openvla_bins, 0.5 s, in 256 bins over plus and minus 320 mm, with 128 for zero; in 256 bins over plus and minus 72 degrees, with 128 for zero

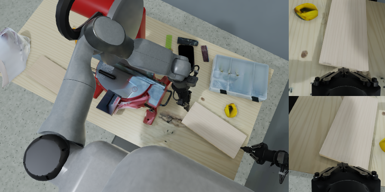R 461 248 963, -44 -1 90, 29 -95 14, 0. L 218 75 1013, 31 66 69, -49 73 -47, 0. Camera 1022, 0 -28 -96

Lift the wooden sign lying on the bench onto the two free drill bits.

132 132 132 128 128 128 0 124 125 134 128 128 128 0
